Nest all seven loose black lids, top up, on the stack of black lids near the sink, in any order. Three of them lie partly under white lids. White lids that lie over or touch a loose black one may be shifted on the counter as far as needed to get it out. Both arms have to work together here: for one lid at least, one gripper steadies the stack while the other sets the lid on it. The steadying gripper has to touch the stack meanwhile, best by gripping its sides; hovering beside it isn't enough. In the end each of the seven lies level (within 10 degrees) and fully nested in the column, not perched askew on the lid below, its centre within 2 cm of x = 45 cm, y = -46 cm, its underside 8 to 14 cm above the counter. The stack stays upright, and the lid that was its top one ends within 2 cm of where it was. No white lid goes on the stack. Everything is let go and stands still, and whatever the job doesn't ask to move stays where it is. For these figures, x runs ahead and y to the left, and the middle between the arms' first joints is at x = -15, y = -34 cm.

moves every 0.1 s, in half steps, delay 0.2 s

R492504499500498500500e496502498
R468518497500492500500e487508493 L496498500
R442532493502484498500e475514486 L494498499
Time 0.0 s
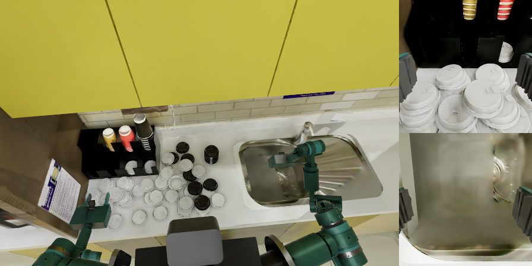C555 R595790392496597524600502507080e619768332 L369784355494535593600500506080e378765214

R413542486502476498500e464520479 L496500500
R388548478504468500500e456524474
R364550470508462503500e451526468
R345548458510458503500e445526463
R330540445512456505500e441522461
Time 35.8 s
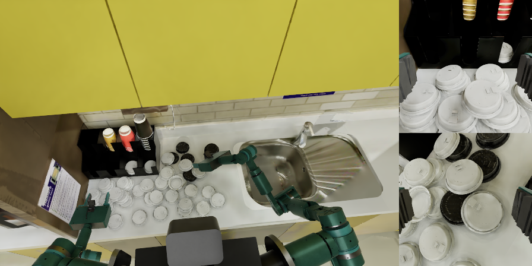C555 R492789400441574533573531562079e580768332 L369784355494535593600500506080e378765214

hold
R498512504
R497522506
R498526504
R498528504
R497528506
R497526506
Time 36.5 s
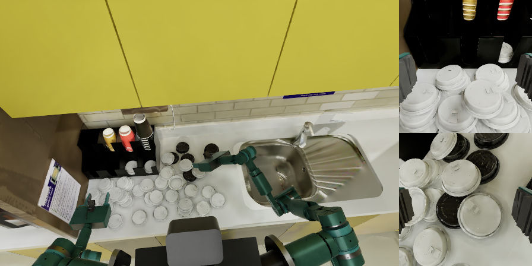C555 R491793401441573534573530562079e580768331 L369784355494535593600500506080e378765214

R498514502
R498516502
R498524504
R500528504
R500528504
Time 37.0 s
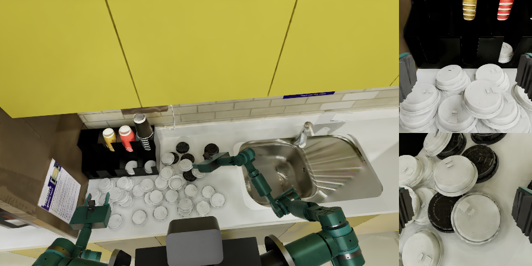C555 R491799403441573534573530562079e581769330 L369784355494535593600500506080e378765214

R500524502
R498522502
R498524502
R500528502
R500522502
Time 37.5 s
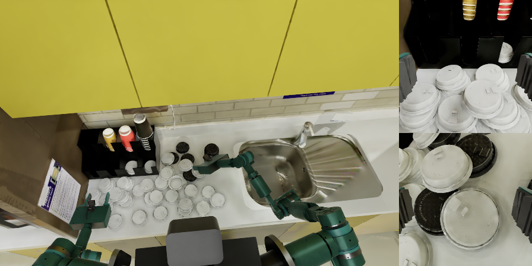C555 R491806404441573534573530562079e581770329 L369784355494535593600500506080e378765214

R500520500
R498524500
R498522500
R498520500
R496522498
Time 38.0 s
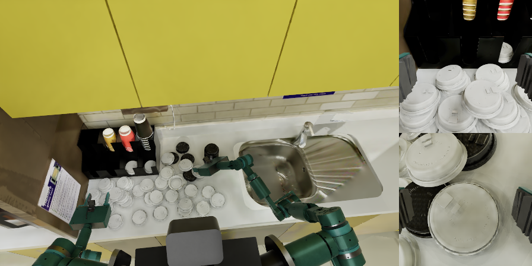C555 R491812404441573534573530562079e581771327 L369784355494535593600500506080e378765214

R498514498
R498508498
R496508498
R498508498
R498506500
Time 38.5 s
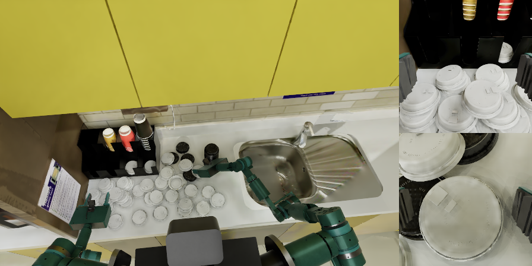C555 R490816404441573534573530562079e581771326 L369784355494535593600500506080e378765214

R498504500500500500495
R500500500500500500495
R500498500500500500494
R500500500500500500494
R500500500500500500494
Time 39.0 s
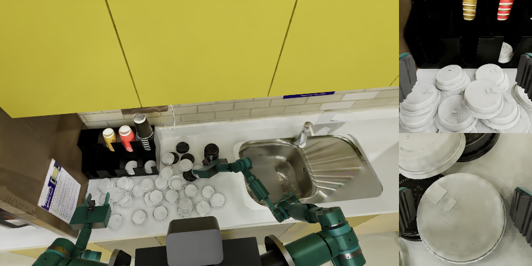C555 R490817404441573534573530562075e581771326 L369784355494535593600500506080e378765214

R500500500500500500494
R500500500500500500495
R500500500500500500495
R502488502500500500507
R504476502
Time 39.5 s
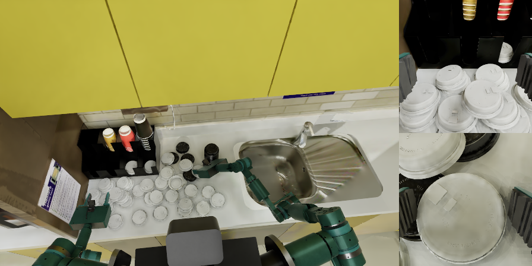C555 R490817404441573534573530562073e581771326 L369784355494535593600500506080e378765214

R504478504
R502478502
R500476500
R498472500
R498480500
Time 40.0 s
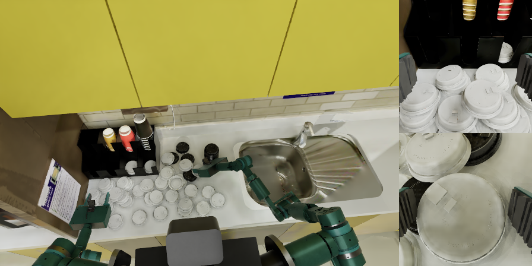C555 R490813403441573533572531562073e581771327 L369784355494535593600500506080e378765214

R498492500
hold
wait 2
R518506496502500496500e510506495
R562518485508500483500e535516485
R607528473513500469500e560524475
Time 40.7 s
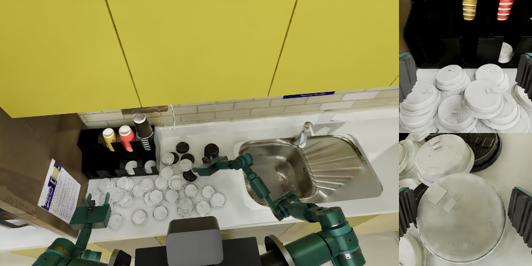C555 R490809403441573534572530562073e582771327 L369784355494535593600500506080e378765214

R630530465515500463500e573526466
R620522464515500467500e569520468
R579510475510500479500e546512478
R531502489505500492500e517504491
R508502499
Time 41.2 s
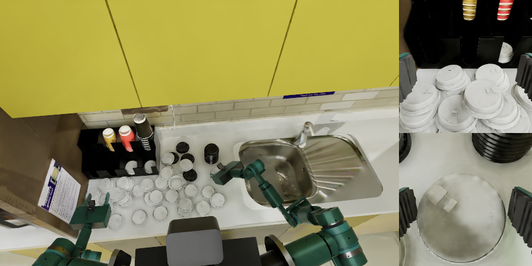C555 R517814396461582543577503564073e595776321 L369784355494535593600500506080e378765214

hold
hold
hold
R498512500500500498500
R496522500500500496500
R498524500503500494500
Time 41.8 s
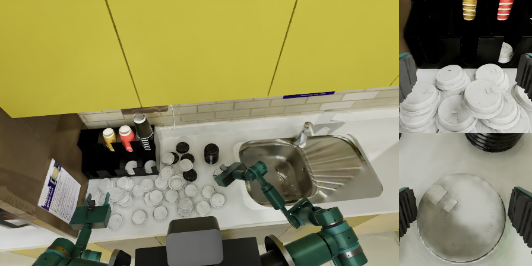C555 R519814396463582544577500564073e597776320 L369784355494535593600500506080e378765214

R498524500
R498518498
R500512498
R500506500500500498514
R500502500500500498507
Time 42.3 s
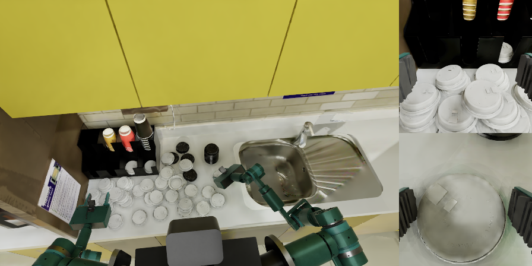C555 R519820396466582545577497563073e597777318 L369784355494535593600500506080e378765214

hold
hold
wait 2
R500488502
R502476502
R502478502
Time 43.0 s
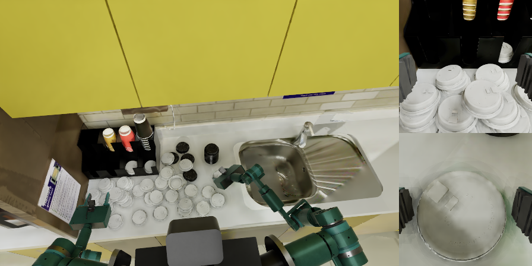C555 R519820395467583545577497563079e596777318 L369784355494535593600500506080e378765214

R500478502
R498474502
R496472502
R496472502
R498478500
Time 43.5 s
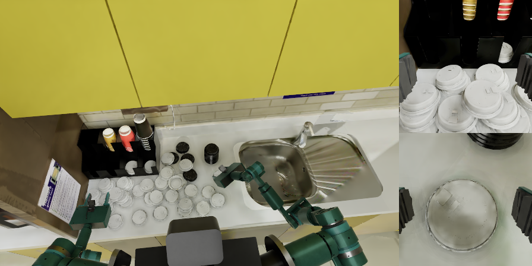C555 R519814395467583545577496564079e595776320 L369784355494535593600500506080e378765214

R496478502
R492476503
R490474503
R492474503
R492478503
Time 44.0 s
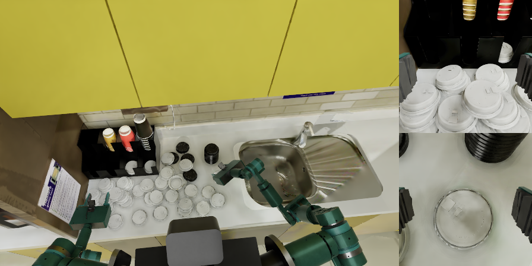C555 R518808396467583545577496564079e593774323 L369784355494535593600500506080e378765214

R490480503
R488478503
R486476505
R486476505
R486476505
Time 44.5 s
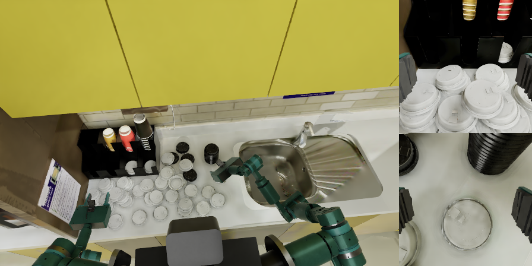C555 R515802397466583545577497564079e589772327 L369784355494535593600500506080e378765214

R486480505
R481480506
R481480506
R481478506
R482480504
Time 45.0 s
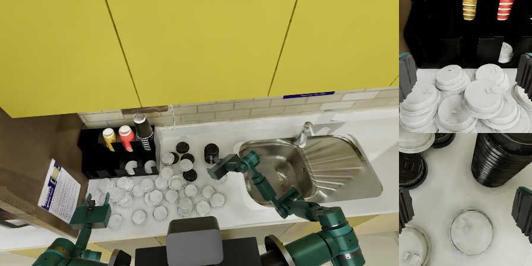C555 R511796398466583545577497564079e584770330 L369784355494535593600500506080e378765214

R486486503
R494494501
hold
hold
hold
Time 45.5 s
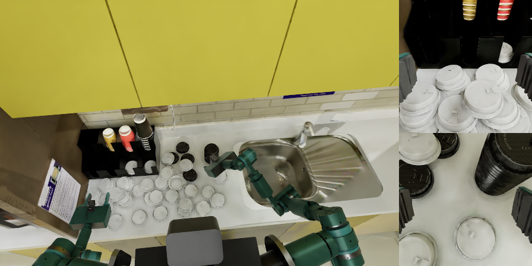C555 R507792399466583545577497564079e580767332 L369784355494535593600500506080e378765214

R496500504e496498502
R485506515498500502500e485492507
R467512527494500501500e471484513
R453514536492498501500e458474520
R442518539492496501500e450468522
R433522534492496501500e446462521
R425522528490494503500e442456521
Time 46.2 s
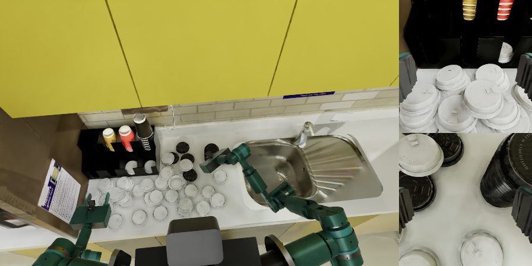C555 R500796405466585541577500564079e573763335 L369784355494535593600500506080e378765214

R426524518490494503500e442454519
R427518508490494501500e446452517
R434516500492492501500e451452514
R444516493494492501500e459462508
R457510490494494499500e469468507
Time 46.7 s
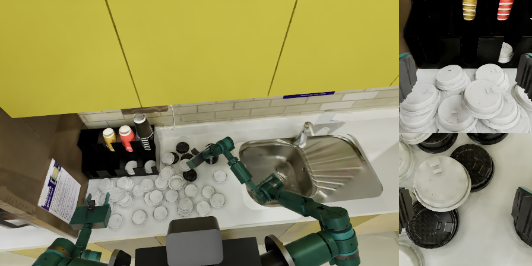C555 R481802410463587531573507568079e559752340 L369784355494535593600500506080e378765214

R474504494e482480504
R490498499e494494499
hold
hold
hold
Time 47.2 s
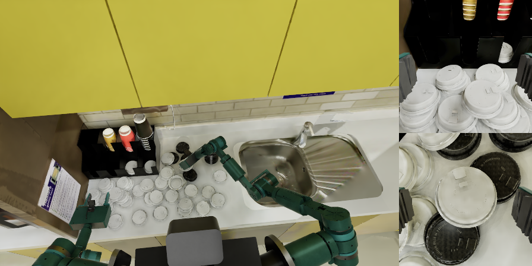C555 R473804409461588526570510570079e553746342 L369784355494535593600500506080e378765214

hold
R495508508
R491516515
R488516517
R491510513
R491512509
R493522509e503482516
R495516506e505486514
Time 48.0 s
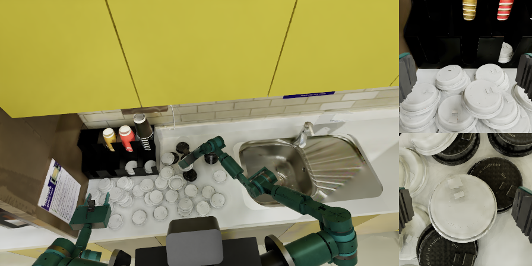C555 R471808412461588526570510570079e551742344 L369784355494535593600500506080e378765214

R496512502
R498520502
R500518498
R500512498
R500508498
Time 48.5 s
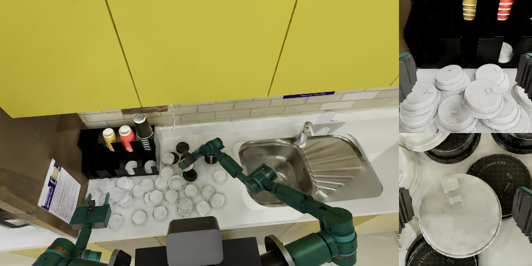C555 R470813413461588526570510570079e550738345 L369784355494535593600500506080e378765214

R500504500
R500504500500500502495
R500502500500500502495e510500505
R500500500500500500494
R502502498500500498494
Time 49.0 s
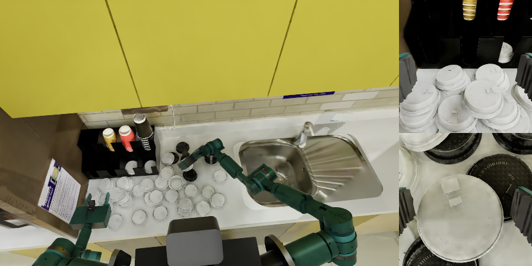C555 R469814413460588526570510571076e550739345 L369784355494535593600500506080e378765214

R500500500500500500494
R500502500500500500495
R502500500500500500495
R498486500500500500507
R496478498
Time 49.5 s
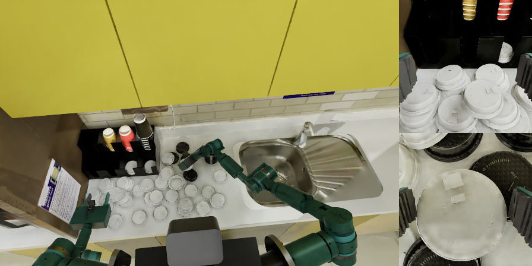C555 R469814413461588526570510571074e551739346 L369784355494535593600500506080e378765214

R496482498
R502482498
R508476497
R515480493
R519484492
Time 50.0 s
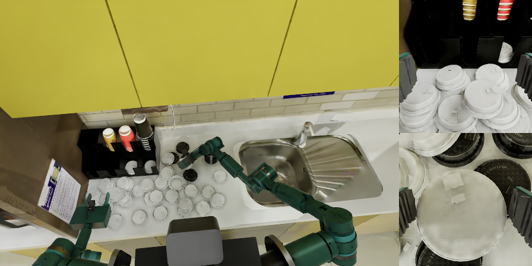C555 R469809412460588527570510571074e552739346 L369784355494535593600500506080e378765214

R517490493e527514508
R508496497e517504510
hold
hold
hold
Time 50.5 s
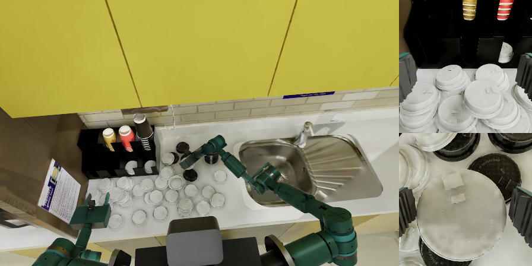C555 R472806410461588526570510571074e557743346 L369784355494535593600500506080e378765214

hold
R506502501e506508499
R522508506504502500500e523526494
R541514508510502503500e545546490
R560524501510502501500e564562482
R567524490510502501500e570564476
R570524476512502501500e579566469
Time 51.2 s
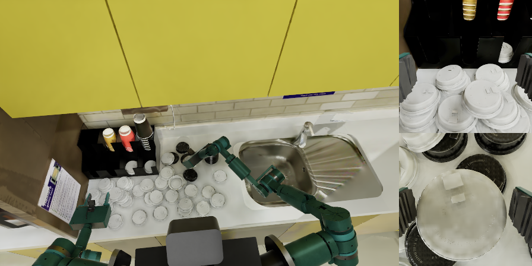C555 R478807412460586531571508570074e563749345 L369784355494535593600500506080e378765214

R567524464512500499500e579560465
R560520455508496499500e571550464
R546514460506496501500e557538469
R526510474e534520481
R511506489e513506493
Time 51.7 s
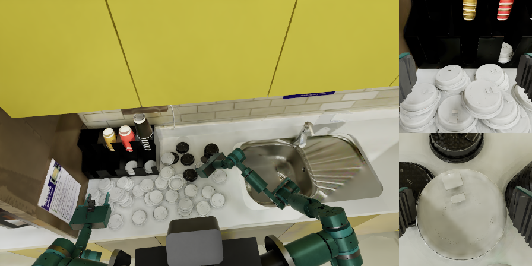C555 R495811405459582539570501571075e581764337 L369784355494535593600500506080e378765214

hold
hold
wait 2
R500508500
R498518498
R498522498
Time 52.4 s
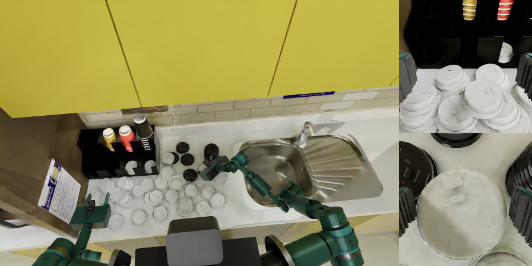C555 R497813402459582540570501571075e585767335 L369784355494535593600500506080e378765214

R500524498
R500522498
R498522498
R498518498
R500512500
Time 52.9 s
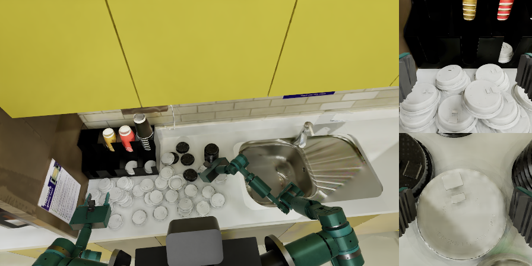C555 R497818402459582540570501571075e586768333 L369784355494535593600500506080e378765214

R500506500500500500514
R500502500500500498505
hold
hold
hold
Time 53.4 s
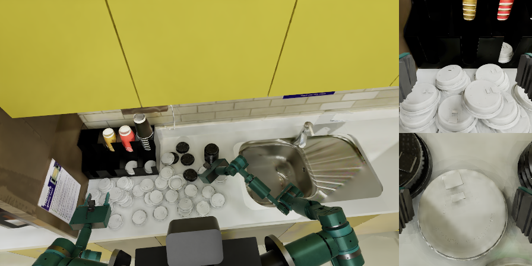C555 R497821402459582540570500571079e585768333 L369784355494535593600500506080e378765214

hold
R500488500
R502476502
R502478502
R500476502
R502474500
R500472500
